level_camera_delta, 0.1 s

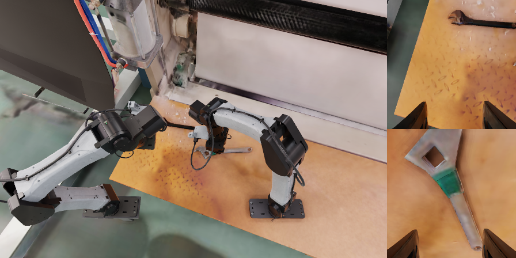R 100 848 368, 18 98 -5, 26 0 97, 54. L -165 678 329, -1 88 48, 100 4 -5, 48. Camera 926, 0 89 46, 100 0 0

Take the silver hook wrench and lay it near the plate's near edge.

R510509509501469500501 L500500500500500500499
